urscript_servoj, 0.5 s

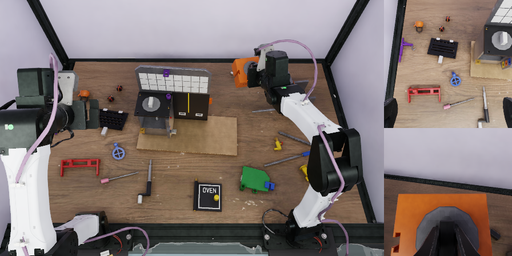R joints 11 101 76 -4 1 2, 516 -193 222, 86 16 -48, 18 -98 -1, 12. L joints 2 67 101 -85 2 1, 236 310 365, 64 -1 -77, 1 -100 2, 96. Camera -178 25 979, 51 -1 -86, 0 -100 1
servoj([0.1942, 1.7586, 1.3237, -0.0710, 0.0185, 0.0296]) # right
rq_move(222) # right
servoj([0.0412, 1.1727, 1.7651, -1.4749, 0.0343, 0.0259]) # left
rq_move(1) # left

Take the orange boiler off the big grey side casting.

servoj([0.2151, 1.8493, 1.0848, 0.3408, 0.0749, 0.0450]) # right
rq_move(255) # right
